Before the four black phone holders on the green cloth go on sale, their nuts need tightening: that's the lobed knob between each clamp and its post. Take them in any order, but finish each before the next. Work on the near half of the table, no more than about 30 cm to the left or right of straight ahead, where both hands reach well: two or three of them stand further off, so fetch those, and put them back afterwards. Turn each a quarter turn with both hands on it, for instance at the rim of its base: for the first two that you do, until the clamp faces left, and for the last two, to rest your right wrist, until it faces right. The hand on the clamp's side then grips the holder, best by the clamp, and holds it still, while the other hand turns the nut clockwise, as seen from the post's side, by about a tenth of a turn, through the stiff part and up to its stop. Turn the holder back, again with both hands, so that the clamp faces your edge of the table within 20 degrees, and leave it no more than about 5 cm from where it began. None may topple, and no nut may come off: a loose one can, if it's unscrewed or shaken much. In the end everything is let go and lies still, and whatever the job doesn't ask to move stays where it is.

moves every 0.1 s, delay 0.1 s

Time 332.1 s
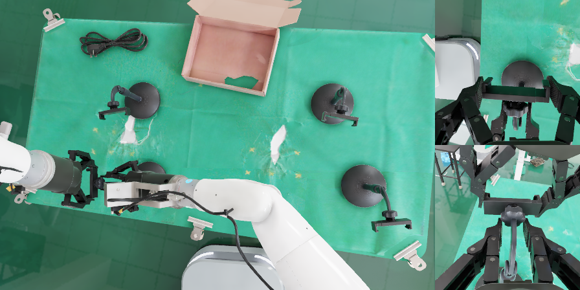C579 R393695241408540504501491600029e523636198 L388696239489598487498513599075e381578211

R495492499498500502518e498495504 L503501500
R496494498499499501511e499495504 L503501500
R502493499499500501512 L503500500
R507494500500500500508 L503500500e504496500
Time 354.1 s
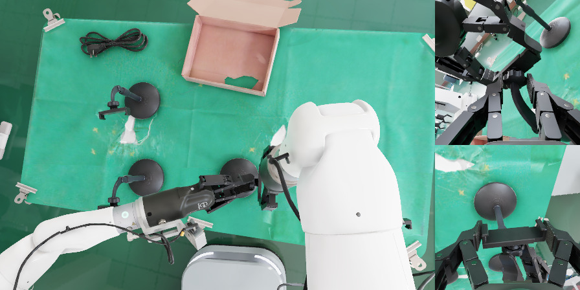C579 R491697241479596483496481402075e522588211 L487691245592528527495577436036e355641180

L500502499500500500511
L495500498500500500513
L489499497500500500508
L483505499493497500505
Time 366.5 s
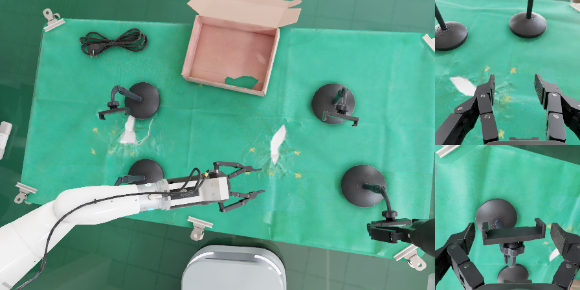C579 R558697222482598494402482490086e567578179 L491714243585551511514498401049e369629200

R500502499500500500490
R499500500500500500486
R500500500500500500490
R500501500500500500481
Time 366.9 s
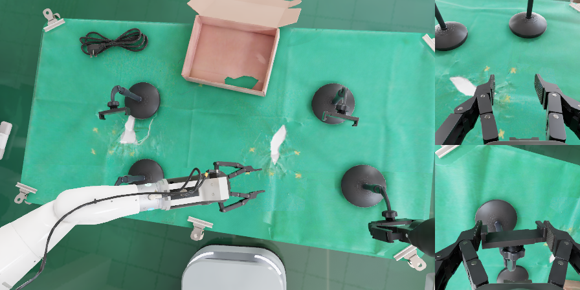C579 R558698221482598494402482490075e567578179 L491714243585551511514498401049e369629200

R500501500500500500481
R500496500500500500481
R500492500e497491502
R496480501e495485501
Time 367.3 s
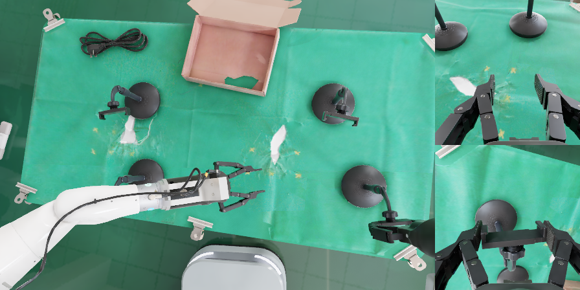C579 R559697221482598494402482490075e567577179 L491714243585551511514498401049e369629200

R490471506
R469478510501500501490
R453491508
R442496509501500501490
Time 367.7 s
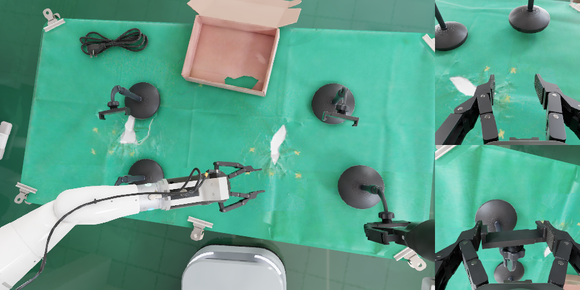C579 R548690222482598493402481492075e564571180 L491714243585551511514498401049e369629200

R441497511
R440497510501500500490
R440497510
R443497510501499500490
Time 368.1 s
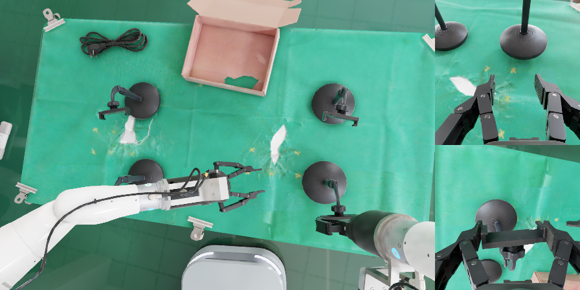C579 R525690225482598494402481496075e558566184 L491714243585551511514498401049e369629200

R446497510501500500490
R456498507
R463498506e485499513
R476499504e492502508
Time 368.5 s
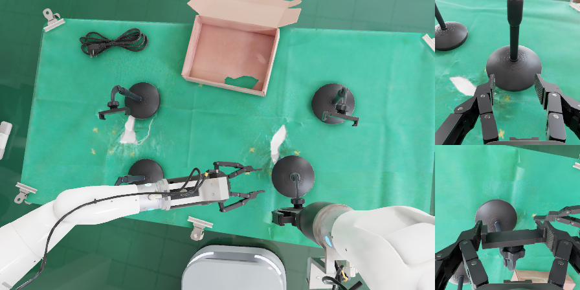C579 R507689228482598495402481497075e551563190 L491714243585551511514498401049e369629200

R485500501
R494500500
R496499501
R497498502
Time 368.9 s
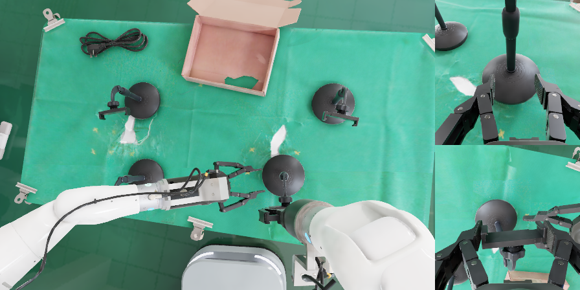C579 R504690228482598495402482496075e549563192 L491714243585551511514498401049e369629200

R497498502
R497499501
R497499500
R498499500
